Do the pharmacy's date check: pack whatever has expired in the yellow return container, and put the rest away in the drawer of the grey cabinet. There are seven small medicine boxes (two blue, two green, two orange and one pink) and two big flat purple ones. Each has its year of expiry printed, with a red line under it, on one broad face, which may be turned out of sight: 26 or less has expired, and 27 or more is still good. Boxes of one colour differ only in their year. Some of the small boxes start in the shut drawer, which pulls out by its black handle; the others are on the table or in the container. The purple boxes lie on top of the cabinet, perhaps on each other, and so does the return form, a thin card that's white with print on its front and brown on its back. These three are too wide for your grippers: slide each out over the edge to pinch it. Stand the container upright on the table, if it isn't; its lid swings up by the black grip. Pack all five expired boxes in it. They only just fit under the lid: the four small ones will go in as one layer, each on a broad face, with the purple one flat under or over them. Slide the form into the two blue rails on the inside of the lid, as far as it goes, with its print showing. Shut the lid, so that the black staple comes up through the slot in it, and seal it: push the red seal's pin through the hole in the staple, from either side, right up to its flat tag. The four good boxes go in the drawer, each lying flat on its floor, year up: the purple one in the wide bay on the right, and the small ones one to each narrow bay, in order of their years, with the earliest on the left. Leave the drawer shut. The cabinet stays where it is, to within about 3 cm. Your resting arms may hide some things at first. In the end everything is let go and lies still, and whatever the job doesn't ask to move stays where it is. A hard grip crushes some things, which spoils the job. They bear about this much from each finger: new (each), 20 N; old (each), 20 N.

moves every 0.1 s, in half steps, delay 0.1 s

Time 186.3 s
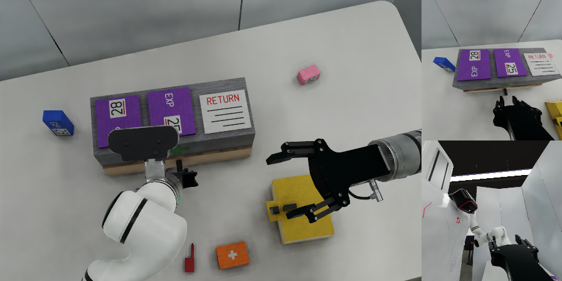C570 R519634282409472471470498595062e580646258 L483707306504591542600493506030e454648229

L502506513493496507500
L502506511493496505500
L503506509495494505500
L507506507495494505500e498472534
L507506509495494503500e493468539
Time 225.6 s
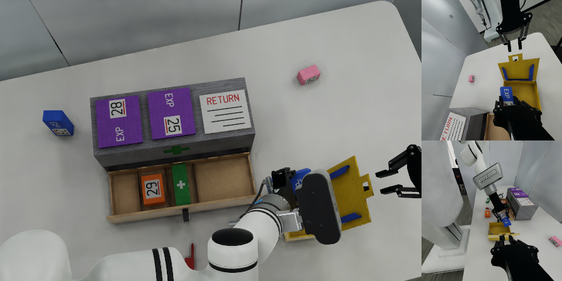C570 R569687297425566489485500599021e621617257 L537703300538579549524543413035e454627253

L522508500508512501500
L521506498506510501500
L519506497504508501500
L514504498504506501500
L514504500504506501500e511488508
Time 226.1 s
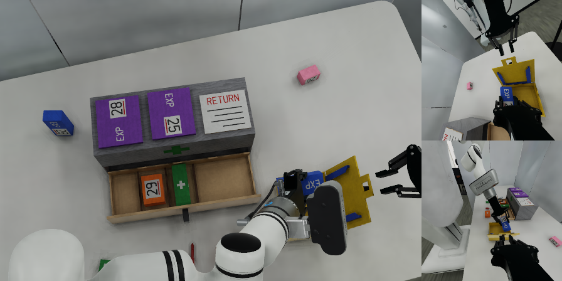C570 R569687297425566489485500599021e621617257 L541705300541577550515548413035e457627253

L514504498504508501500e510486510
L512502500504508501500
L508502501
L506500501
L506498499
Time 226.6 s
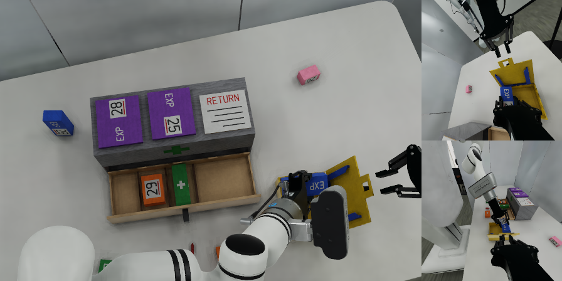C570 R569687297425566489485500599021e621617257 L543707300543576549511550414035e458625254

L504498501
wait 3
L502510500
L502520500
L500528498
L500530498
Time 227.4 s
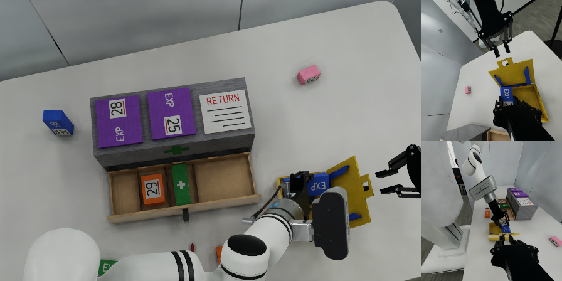C570 R569687297425566489485500599021e621617257 L544710300543575550511550414035e460627253

L501530496
L501526496
L500518498
L498514498
L498516498
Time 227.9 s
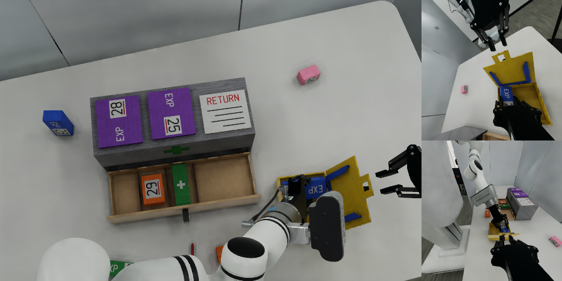C570 R569687297425566489485500599021e621617257 L544715300543575550511550414035e461630251

L500516498
L500514498
L500510498
L498504500502500500514
L498502500502500500506
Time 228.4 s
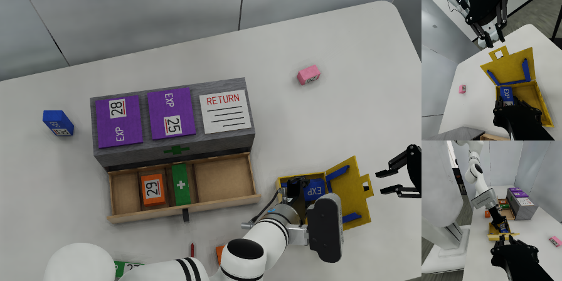C570 R569687297425566489485500599021e621617257 L544718300543575550511550414037e462631249

hold
hold
hold
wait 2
L500500498500500500494
L500500498500500500494
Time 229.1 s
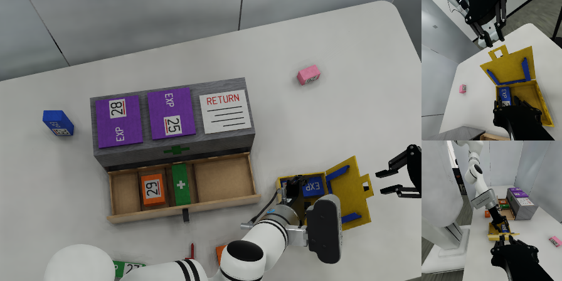C570 R569687297425566489485500599021e621617257 L544718300543575550511551415041e462632249

L500500500500500500492
L500500500500500500494
hold
hold
hold
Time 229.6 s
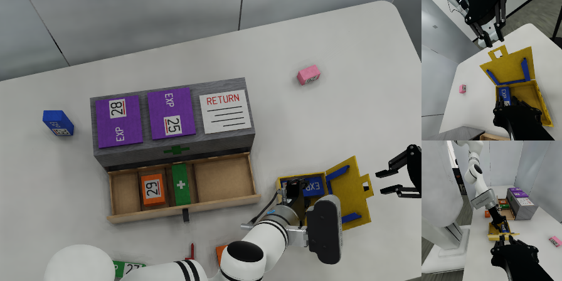C570 R569687297425566489485500599021e621617257 L544718300543575550511551415032e462632249

hold
L499496504
L500492510
L501492508
L499496506
L497498504
hold
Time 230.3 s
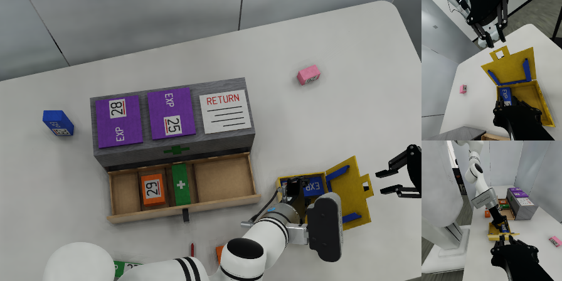C570 R569687297425566489485500599021e621617257 L544717301543575550511551415032e461631250

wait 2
L493486493
L487472483
L478466486498496500500
L473464491498492498500
L472464495497484495500
L474464497495478495500
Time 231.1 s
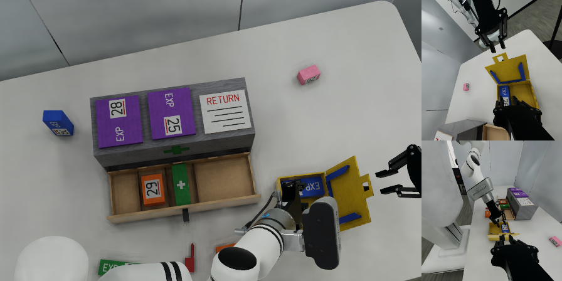C570 R569687297425566489485500599021e621617257 L540709297542575550515549414032e456629251

L477466504495472493500
L480468509493468491500
L482472509492466490500
L484472509492466488500e515488509
L484472507494466489505e518480515
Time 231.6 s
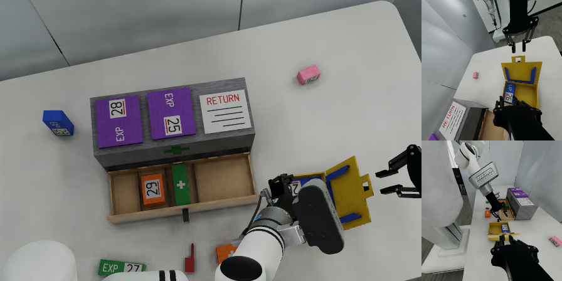C570 R569687297425566489485500599021e621617257 L535701298533576556543541419032e455630250

L484470511495468493505
L486470512493466491513
L486472508492466490510
L479480506492466490506e514478515
L473488505492466490500e507474517
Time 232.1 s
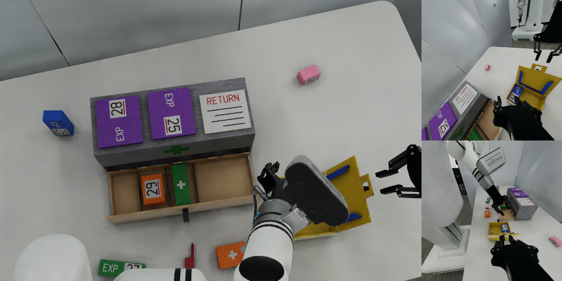C570 R569687297425566489485500599021e621617257 L530694301522577560571530436045e459628252

L458498507495468493500
L451508504493468491500
L441522500492468490500e476500500
L435528501493466491500e469496501
L455520500497480495500
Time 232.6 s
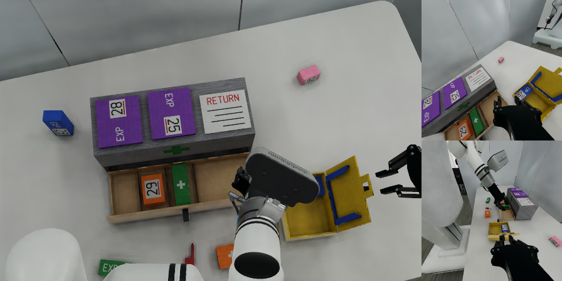C570 R569687297425566489485500599021e621617257 L518696302510580560589519459045e457627253

L458520499495482495500
L443528498493472491500e470500497
L453522500495478495500e477492502
L455522500495482495500
L443528500493472491500
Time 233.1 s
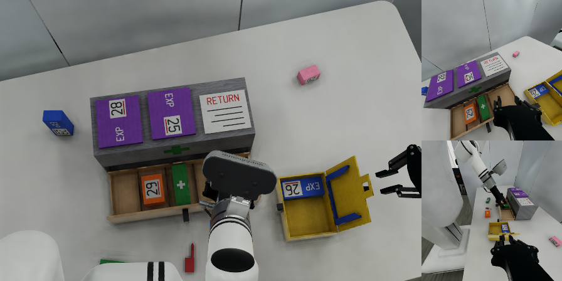C570 R569687297425566489485500599021e621617257 L506701302503582557597512477045e451627252

L449522499497478495500
L456520498497480495500
L454524498495478493500e478496498
L453524500495478495500e478492500
L471512501498490500500
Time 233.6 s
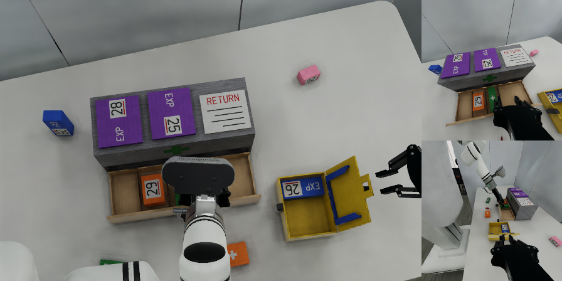C570 R569687297425566489485500599021e621617257 L494707301497584554600505498045e445629249

L480510500498492498500
L476512500497488495500
L476512500496488497500
L480510500498490498500
L484508499498492498500e493492503
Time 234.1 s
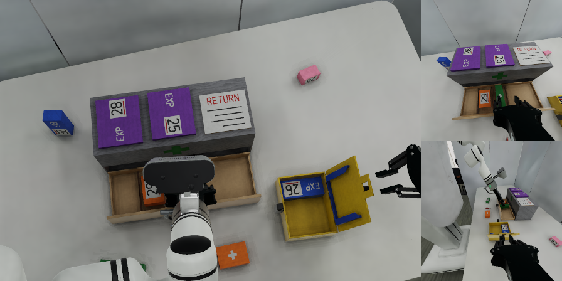C570 R569687297425566489485500599021e621617257 L489710301494586551600502507045e442629249

L486506502498494498500e493490505
L487504502498496500500
L486506500498494500500
L486506500500494498500
L488506500
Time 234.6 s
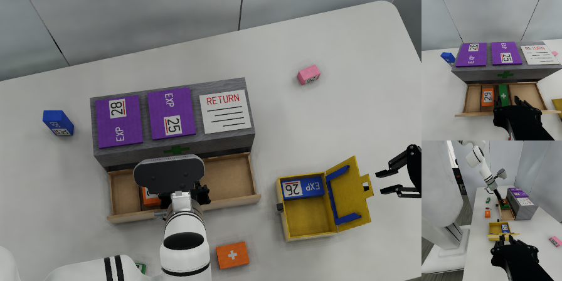C570 R569687297425566489485500599021e621617257 L486711301493586550599501512045e441628249

L496502501
hold
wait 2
L499512506498498500500
L498520510
L500518510
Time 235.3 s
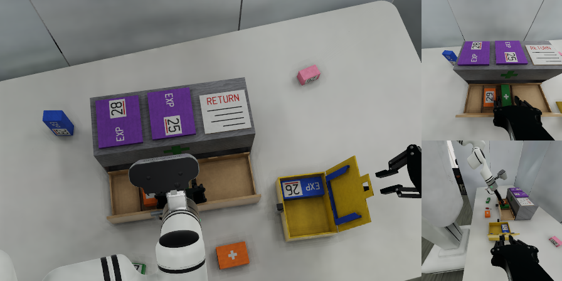C570 R569687297425566489485500599021e621617257 L484713302493587549599500514045e440629248

L503512507
L501512506
L499512506
L499510506
L499512504
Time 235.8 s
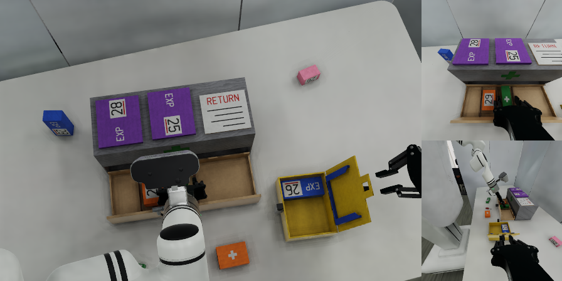C570 R569687297425566489485500599021e621617257 L484716304493587549599500514045e442629248

L499512504e507494507
L497510504e507492509
L499502506502500502494
L498500502500500502494
L500500500500502500488
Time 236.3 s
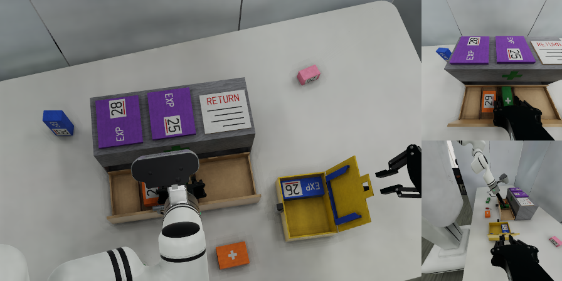C570 R569687297425566489485500599021e621617257 L484719305492587549599500514042e443629249

L500500500500500500488
L500500500500500500488
L500502498500500500491
L500500500500500500495
L500500500500500500495
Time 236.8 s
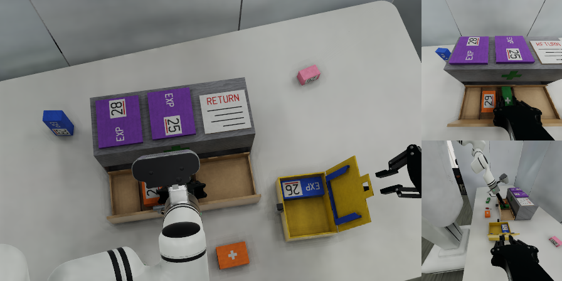C570 R569687297425566489485500599021e621617257 L484718305493587549599500514028e442628249

L500500500500500500495
L500500500500500500505
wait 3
L500476500
L498452500
L504444501502502500500
L509450495500506500500
L522456488500514500500
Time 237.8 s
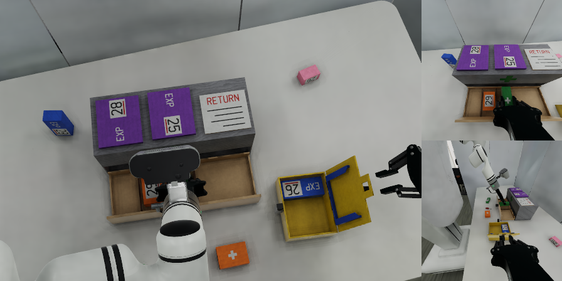C570 R569687297425566489485500599021e621617257 L486709304494587549599500512028e440625251

L527462484502518500500
L541472473500528500500e492494501
L548476472500534500500
L548480470500534500500
L551482466500536500500
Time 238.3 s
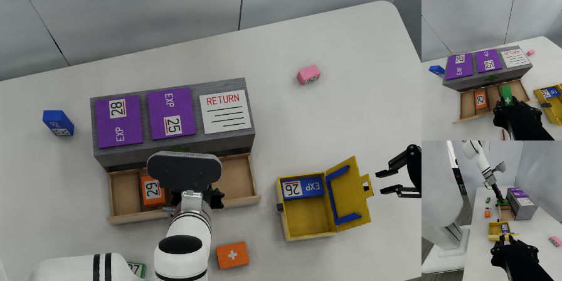C570 R569687297425566489485500599021e621617257 L495702298505587550599501489028e439622252

L555482467500536500500
L552480469500534500500
L555480467500536500500e502496502
L555482467500536500500e502498502
L556488469498534498500
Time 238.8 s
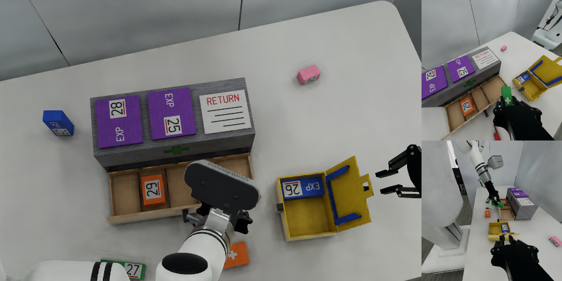C570 R569687297425566489485500599021e621617257 L508697289520587545590502457028e439618254

L553492475498536498500
L549498484500536498500
L546504492500534500500
L545512496500534500500
L544518502500536500500e513498504
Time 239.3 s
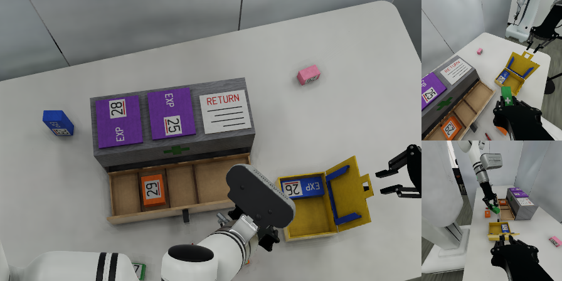C570 R569687297425566489485500599021e621617257 L523697284536587534568501427028e442615256

L544522504500534500500e517498505
L550520503498532498500
L549520500498536498500
L546520502498534498500
L528512501498518500500
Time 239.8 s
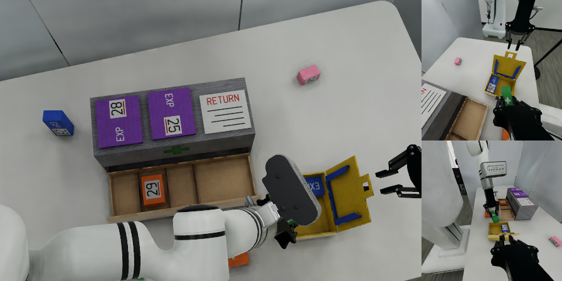C570 R569687297425566489485500599021e621617257 L533703285545587522543501410028e447613258

L527510499498516500500
L528514501500522500500e527512499
L530514501498518498500e527516497
L521506498498510498500
L516504499498508500500
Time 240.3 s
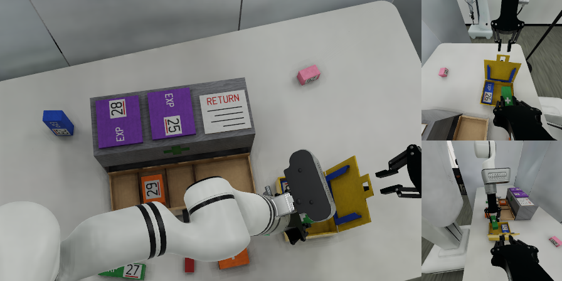C570 R569687297425566489485500599021e621617257 L540706286548587513526500403028e454615259

L516504501500512500500
L516506499498510500500
L514506498498508500500
L513504498500506500500
L513504498500508500500
